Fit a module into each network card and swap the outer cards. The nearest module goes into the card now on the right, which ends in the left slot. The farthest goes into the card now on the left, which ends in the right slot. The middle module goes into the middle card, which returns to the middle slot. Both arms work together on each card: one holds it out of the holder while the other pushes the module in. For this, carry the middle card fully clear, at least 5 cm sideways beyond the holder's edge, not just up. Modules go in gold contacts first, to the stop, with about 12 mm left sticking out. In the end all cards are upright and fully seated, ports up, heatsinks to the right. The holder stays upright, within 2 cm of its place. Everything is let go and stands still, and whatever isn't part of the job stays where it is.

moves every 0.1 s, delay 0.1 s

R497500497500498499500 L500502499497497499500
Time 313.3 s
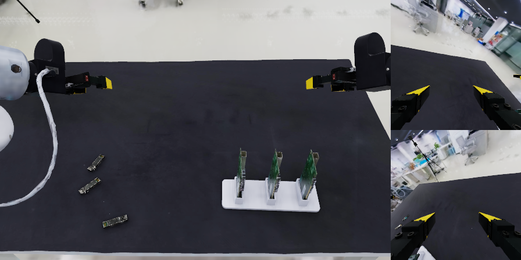C548 R573629398448566554585540533085e641533271 L438628400551564557586459470085e356547271

R495500494501496499500 L499504498495494497500
R490499489502493498500 L499505496492491496500
R488500485502491497500 L498508494489488495500
R487500484502490497500 L498508493488489496495
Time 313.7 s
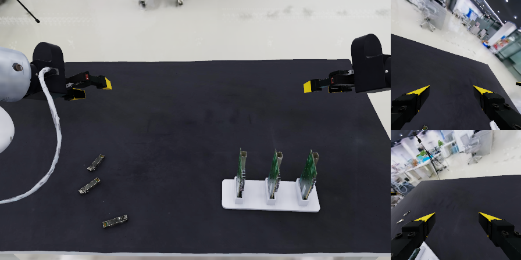C548 R569630394446567551583536542085e643533269 L437630398548568556586450487085e359544270

R487499484502490498500 L498507494488488496495
R488499484502490498500 L497506495489487495495
R488499484502491498500 L499507495489488495500
R488499485502491497500 L499509494488488496500
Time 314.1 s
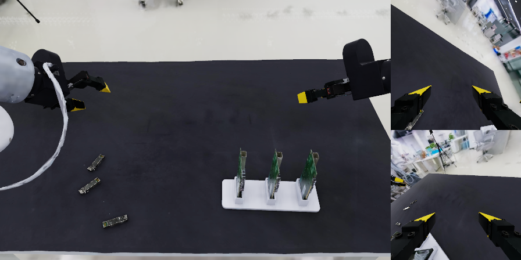C548 R564629388442568545578531554085e646535267 L436634395544574552581443513078e364538269

R487500484502490497500 L498508495489487496500
R486499484503490498500 L498506495489487496500
R487499484503491498500 L498508494489487496500
R487500484502490498500 L497507495490487497494
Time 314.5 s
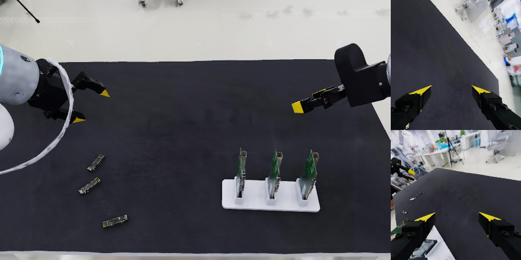C548 R559630382439569539571525566085e649536265 L436637393540579547571441539078e370534269

R487500484502490498500 L498508494489486497494
R487497486503491498500 L498507495490486497495
R487498485503490498500 L498506495491486497500
R487499484502490498500 L498508494490486497500
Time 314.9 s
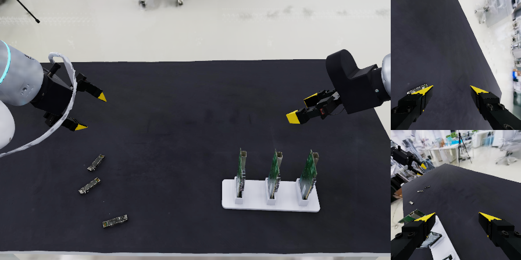C548 R554630376436570532560520577085e650536264 L435641390535584542556445563071e376530269

R487499485502491499500 L498508494490486498500
R487498485503490499500 L498507495490485498500
R487499484503490499500 L498507495491485498500
R487499485503491499500 L498508495491485499494
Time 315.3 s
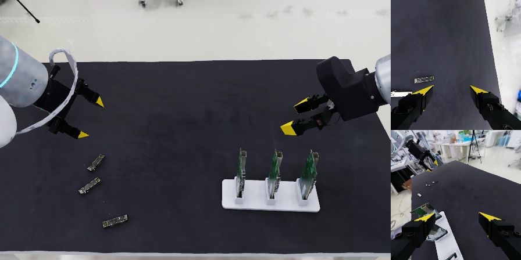C548 R548630369433570525548515587085e652537263 L434645387529589536533456583070e383527269

R487499485503490499500 L498509494491485499494
R486500484503490499500 L498507495492485499495
R487499485503491499500 L498507494492485499500
R486500484503490499500 L498508494492484500500
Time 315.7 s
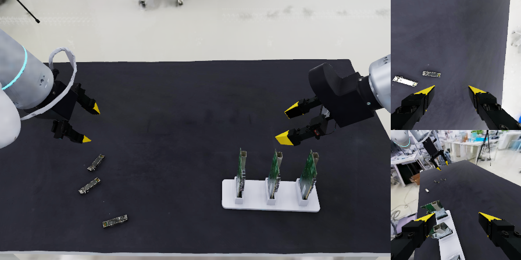C548 R544629364432570520537510592085e653538262 L433648385525592531514465593064e389524270

R486500484503490499500 L498508494492484500500
R486500484502490500500 L499508494492485500495
R486500484502490500500 L498508495492484500495
R487499486503490499500 L498508495492484501500
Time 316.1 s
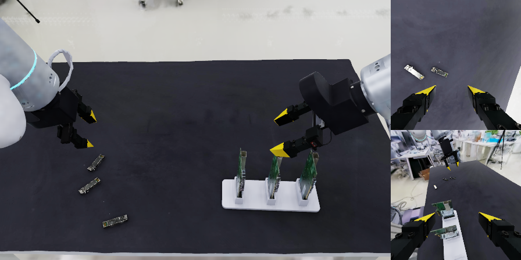C548 R539630357430571512523506597085e653538262 L432651382520595525488477597060e397522271

R486499486504490499500 L498508495493484501500
R486499485503490500500 L498507495494484501500
R486500484502490500500 L498508494493484501500
R492499492502494500500 L498508494493483502494
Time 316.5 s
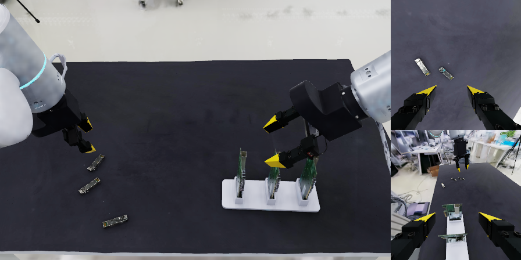C548 R534630351430571505508501600085e653539263 L431654379515597518464488592060e405521272

R496499498 L497508495494483502494
L498508494494484503495
L497509494494484503500
L498508495495484503500
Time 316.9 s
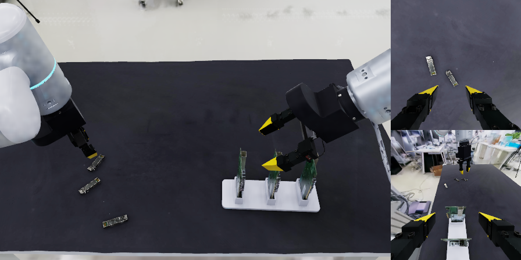C548 R533629351430571504507500600085e653539263 L430658377508599512441495581053e414520273

L498508495495483503500
L498508495495485503500
L498506496496488503500
L498504497497490503500
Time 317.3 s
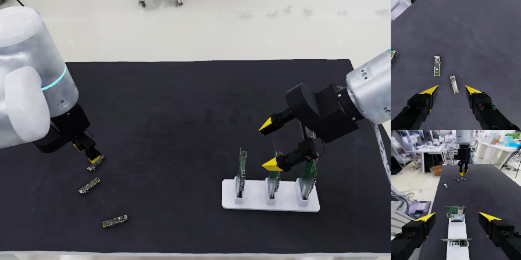C548 R533630351430571504507500600085e653539263 L430661375503600506424498565052e422521274

L499502499498494502500
L499502499498495501494
L499503499498492501494
L498503498498491501500
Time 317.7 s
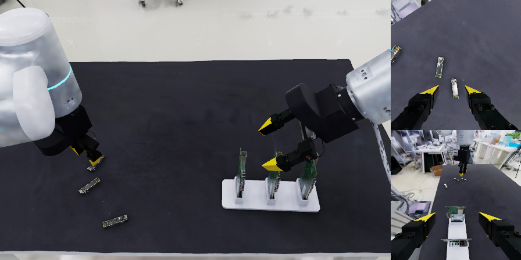C548 R533630351430571504507500600085e653539263 L429663374501600503417499556047e427521275

L499503498497492502500
L499502499498495501500
L500500502
hold
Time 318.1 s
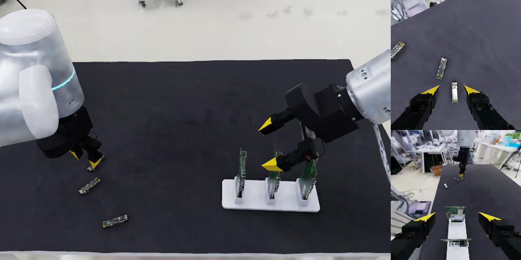C548 R533630351430571504507500600085e653539264 L429664373500600501413500550047e430522275

hold
hold
R491510500 L497509501500498500488
R481520500 L495520500500497500488
R477529495498499499493 L495525497499498500489
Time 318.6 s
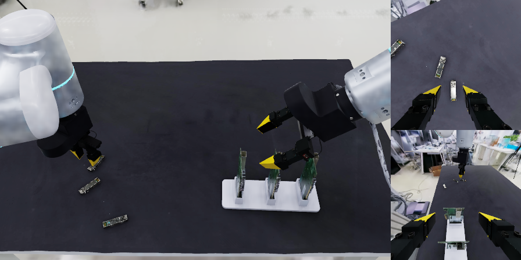C548 R530631352429570507508499600085e651539267 L428666375500600502412499548036e430523277

R477529493498498498493 L497525494499498500494
R480524496498499499494 L500520495499499500495
R482520496 L501518495
R488514497 L501512497
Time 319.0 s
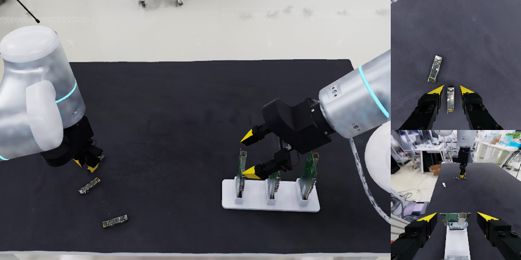C548 R523640352429571505507500600077e645540275 L427673374499600502412499547029e430526280

R493509497 L500509497
R497504499500500499469 L500505498500500500471
R499502499500500499469 L501503498500500500471
R499501499500500500482 L501502498499500500485
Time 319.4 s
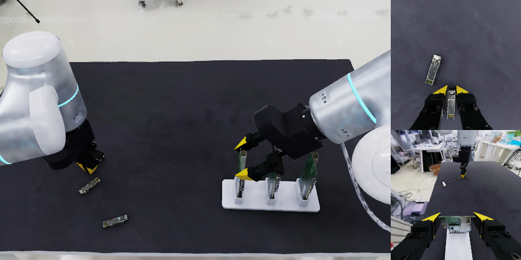C548 R521642351430571504507500600063e643541278 L427674374499600502412499547012e430527282

R500500499499500500484 L501502498499500500488
R500501499499500500484 L501502498499500500488
R500500500500500500484 L501502498500500500488
R500496501 L501499498
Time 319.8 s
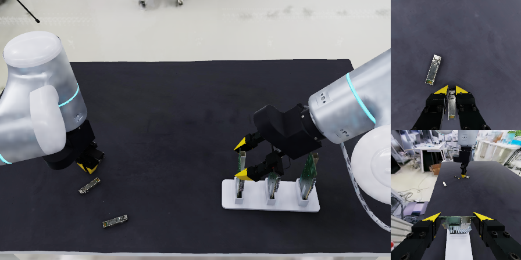C548 R521642351430571504507501600063e643540278 L427674374499600502411498547012e430527282

R500493503 L501495497
R500488504 L501490498
R500483504 L499487500
R499481504 L499482501
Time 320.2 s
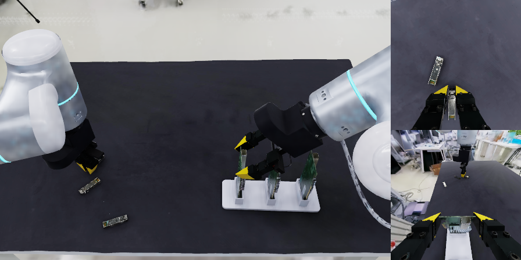C548 R521640351430572503506501600063e643540277 L428672373499600501411499546012e430525280

R499480504 L499478502
R499479503 L500475503
R499477503 L500474504
R499483502 L500483503
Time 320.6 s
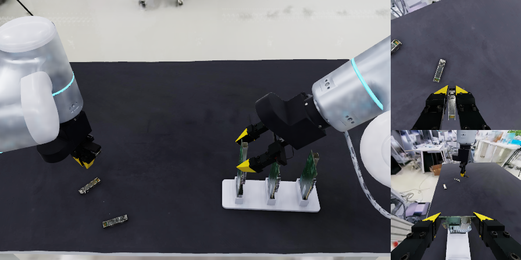C548 R521634352430572503506502600063e645539274 L428665372499600500411499546012e431523276

R498490502 L499491503
R499496501 L499498501
R499497501
R499498501
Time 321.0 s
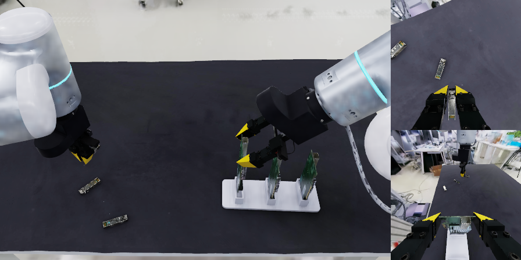C548 R521632352430571504507501600063e645538273 L427662373499600501411499547012e430521274

R499498501
R499498500
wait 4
R502499504 L506497500500504499490
R503499508500499501490 L512495500501508497490
R505498515500499502490 L522491501502514495490
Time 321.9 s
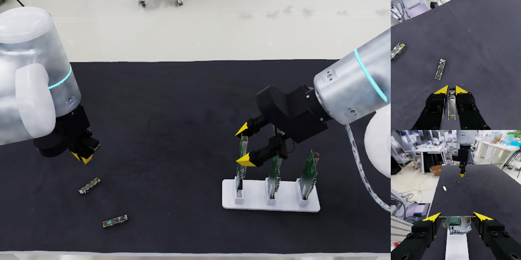C548 R521631353430571504505500600063e645539273 L429662373501600502414500552012e429521274

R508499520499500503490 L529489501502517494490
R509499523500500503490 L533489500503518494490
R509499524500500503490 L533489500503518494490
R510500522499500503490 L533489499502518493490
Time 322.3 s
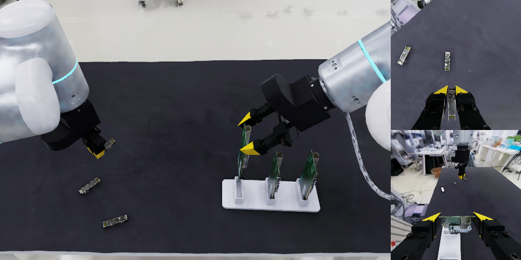C548 R524630360427568502503500600063e647542275 L440657374508600505431502572012e423519272

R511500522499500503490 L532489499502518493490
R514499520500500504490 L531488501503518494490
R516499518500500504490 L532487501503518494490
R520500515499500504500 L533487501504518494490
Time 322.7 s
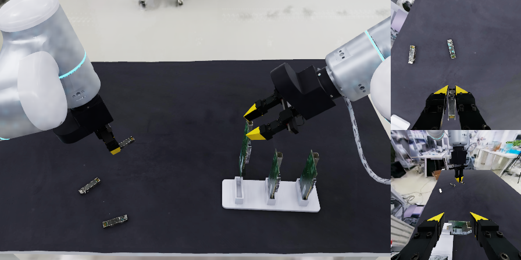C548 R528629367424565501502501600047e649545276 L452653373517598505454504589012e418519271

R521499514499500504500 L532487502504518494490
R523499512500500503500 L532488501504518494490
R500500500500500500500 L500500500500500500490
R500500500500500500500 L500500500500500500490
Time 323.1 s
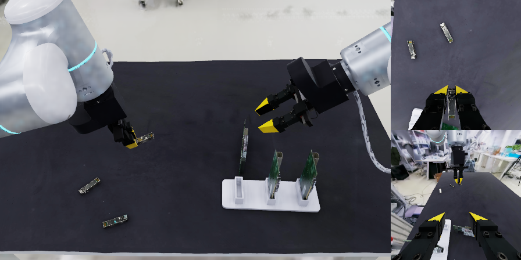C548 R534628371422562501502501600047e652547276 L460649373523597505469502595012e414519271

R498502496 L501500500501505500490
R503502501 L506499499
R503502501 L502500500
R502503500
